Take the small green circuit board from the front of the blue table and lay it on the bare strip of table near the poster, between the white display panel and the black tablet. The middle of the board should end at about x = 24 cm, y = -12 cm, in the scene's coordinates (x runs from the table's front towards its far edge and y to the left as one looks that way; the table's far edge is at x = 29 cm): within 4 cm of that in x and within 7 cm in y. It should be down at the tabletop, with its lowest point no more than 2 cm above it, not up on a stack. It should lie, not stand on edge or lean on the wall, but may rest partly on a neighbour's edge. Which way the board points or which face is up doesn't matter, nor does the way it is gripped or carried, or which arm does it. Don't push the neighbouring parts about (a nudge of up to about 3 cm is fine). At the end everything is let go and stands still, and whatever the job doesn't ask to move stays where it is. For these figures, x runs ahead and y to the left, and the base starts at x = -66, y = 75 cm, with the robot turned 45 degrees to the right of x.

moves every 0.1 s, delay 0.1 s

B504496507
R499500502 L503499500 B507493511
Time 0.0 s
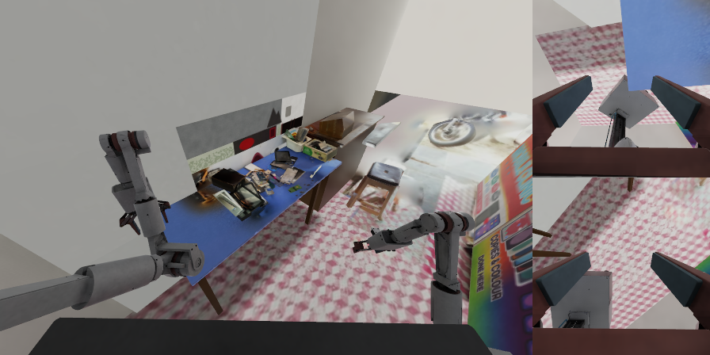C539 R600663333499596528600501499078e617652258 L403632338499600493580505560078e432624307 E500539

R498500502 L503500499 B511489515
L502500499 B513487517
L502500500 B514486518
L502500500 B514486519
B514486519
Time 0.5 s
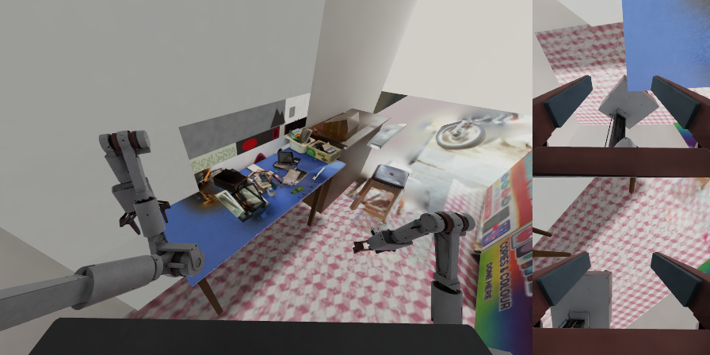C539 R600663333499596528600501499078e617652257 L403632338499600493580505560078e432624307 E500539

B514486519
B514486519
B514486519
B513485519
B513485519
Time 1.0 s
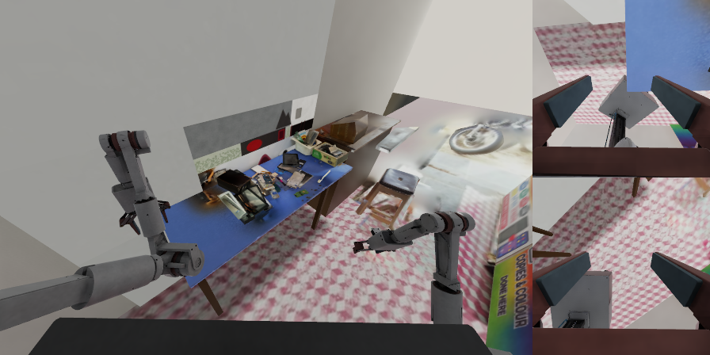C539 R600663333499596528600501499078e617652257 L403632338499600493580505560078e432624307 E500539

B513485519
B514486519
B514486519
B514486519
B514486519
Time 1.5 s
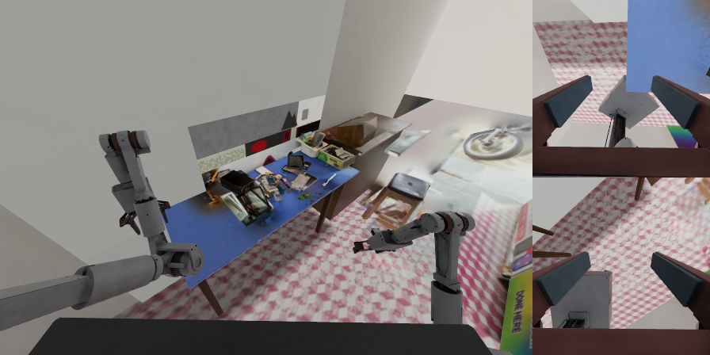C539 R600663333499596528600501499078e617652257 L403632338499600493580505560078e432624307 E500539

B514486519
B514486519
B514486519
B514486519
B513485519
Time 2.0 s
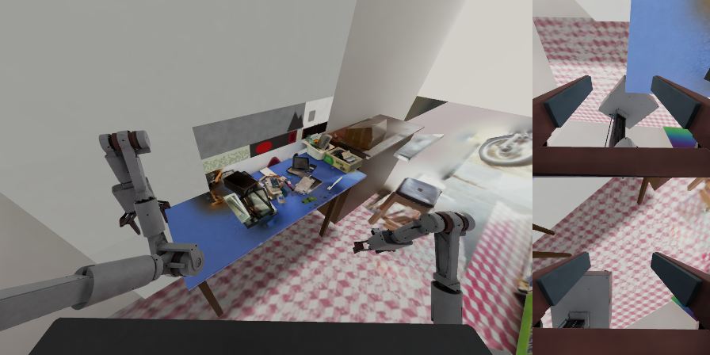C539 R600663333499596528600501499078e617652257 L403632338499600493580505560078e432624307 E500539

B513485519
B513485519
B514486519
B514486519
B514486519
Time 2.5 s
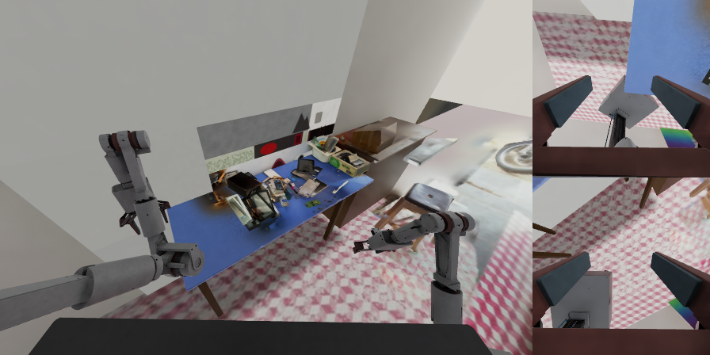C539 R600663333499596528600501499078e617652257 L403632338499600493580505560078e432624307 E500539

B514486518
B514486519
B513486519
B513486519
B513485519
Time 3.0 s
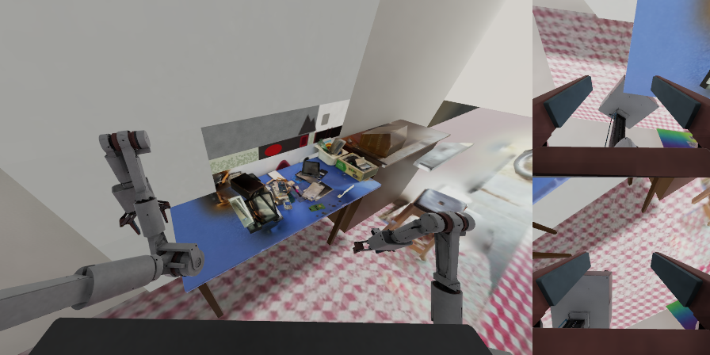C539 R600663333499596528600501499078e617652257 L403632338499600493580505560078e432624307 E500539

B514485519
B514485519
B514486519
B514486519
B513486518
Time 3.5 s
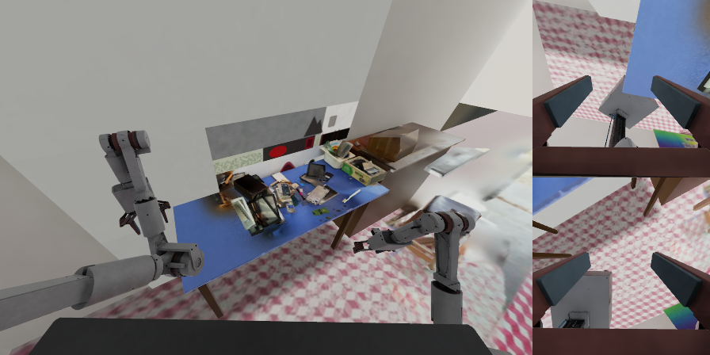C539 R600663333499596528600501499078e617652257 L403632338499600493580505560078e432624307 E500539

B513486519
B513486519
B514486519
B514485519
B514485519
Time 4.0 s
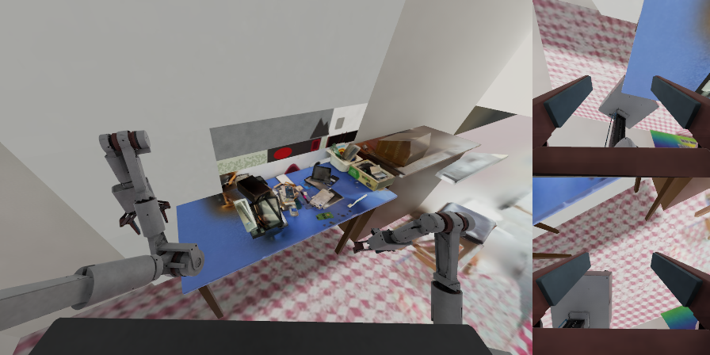C539 R600663333499596528600501499078e617652257 L403632338499600493580505560078e432624307 E500539

B513485519
B513485519
B513486519
B514486519
B514486519
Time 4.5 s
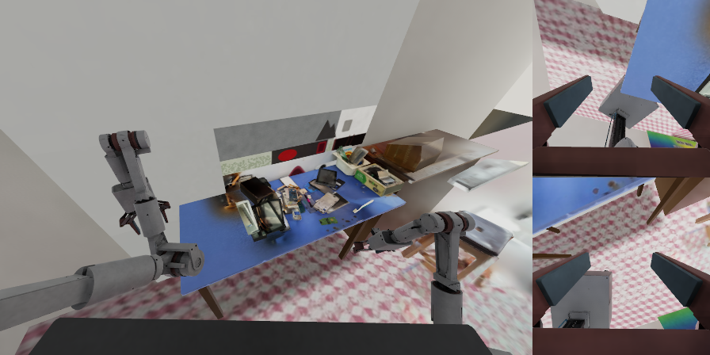C539 R600663333499596528600501499078e617652257 L403632338499600493580505560078e432624307 E500539

B514486519
B514485519
B513485519
B513485519
B513486519
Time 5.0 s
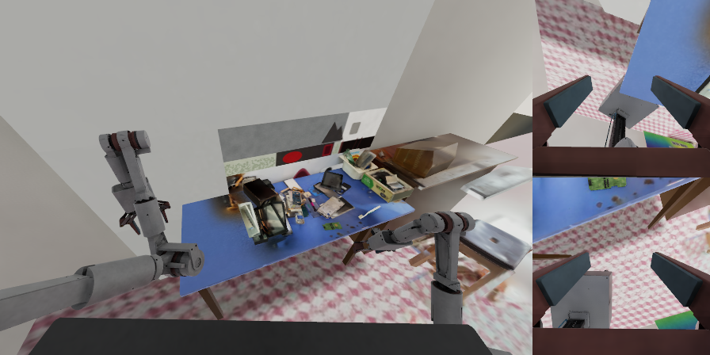C539 R600663333499596528600501499078e617652257 L403632338499600493580505560078e432624307 E500539

B513486518
B513486519
B514486519
B514485519
B514485519
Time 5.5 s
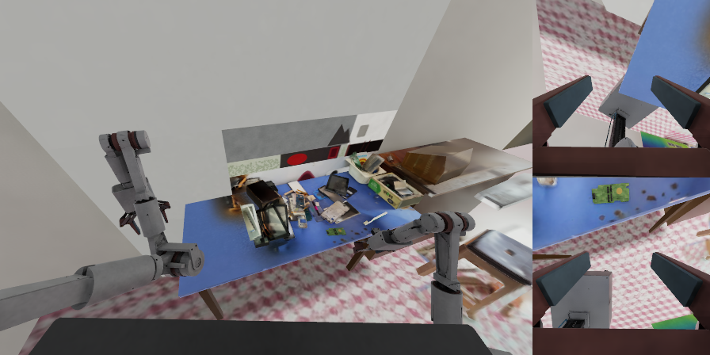C539 R600663333499596528600501499078e617652257 L403632338499600493580505560078e432624307 E500539

B513485519
B513486519
B513486519
B513486519
B513486519
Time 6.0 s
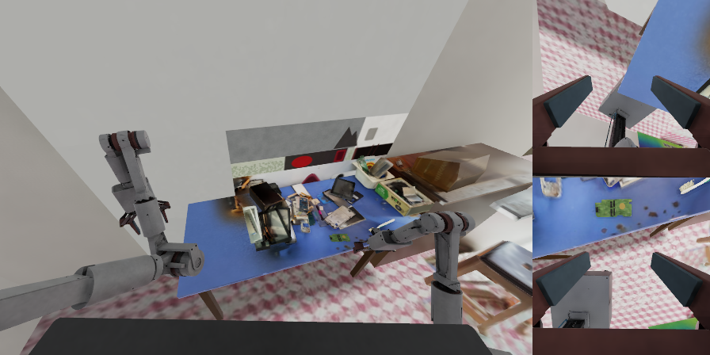C539 R600663333499596528600501499078e617652257 L403632338499600493580505560078e432624307 E500539

B513485519
B513485518
B514485519
B514486519
B514486519
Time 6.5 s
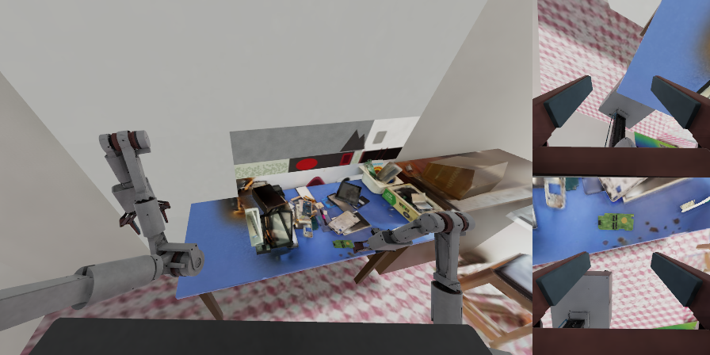C539 R600663333499596528600501499078e617652257 L403632338499600493580505560078e432624307 E500539

B513486519
B513486519
B513485519
B513485519
B513485519
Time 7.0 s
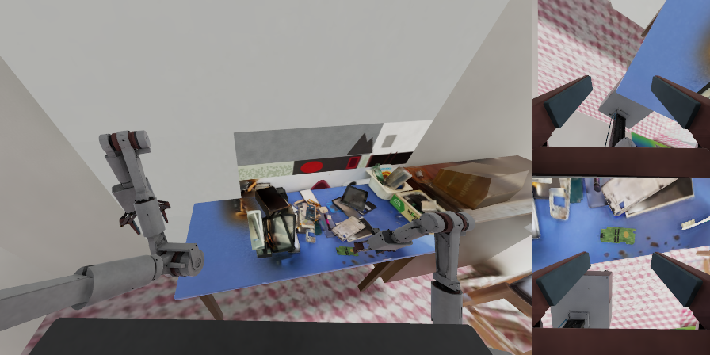C539 R600663333499596528600501499078e617652257 L403632338499600493580505560078e432624307 E500539

B513486519
B513486519
B513486519
B513486519
B514485519
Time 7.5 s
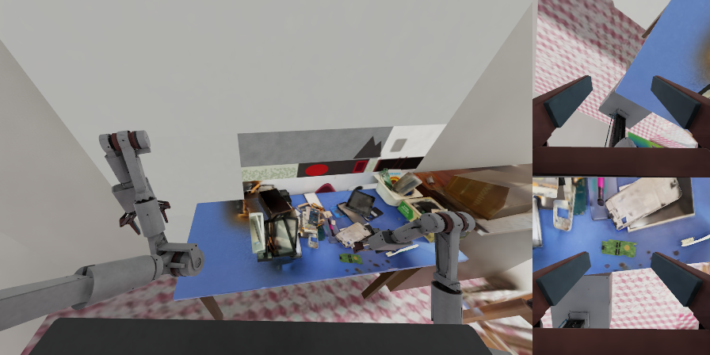C539 R600663333499596528600501499078e617652257 L403632338499600493580505560078e432624307 E500539

B514485519
B514485519
B513485519
B513486518
B513486518
